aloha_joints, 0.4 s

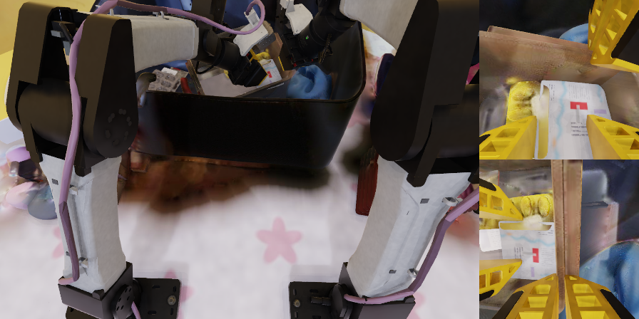R joints 4 123 105 -49 -17 -18, 499 -117 115, 34 31 -89, 46 -88 -13, 4. L joints -16 129 96 -17 36 37, 509 -47 94, 33 -71 -62, -91 -41 -2, 44. Camera 39 -18 530, 44 3 -90, 2 -100 -2
[-0.278, 2.252, 1.676, -0.302, 0.634, 0.648, 0.47, 0.073, 2.155, 1.825, -0.854, -0.293, -0.321, 0.04]

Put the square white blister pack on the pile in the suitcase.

[-0.280, 2.249, 1.707, -0.428, 0.678, 0.857, 0.47, 0.073, 2.155, 1.825, -0.854, -0.293, -0.321, 0.00]
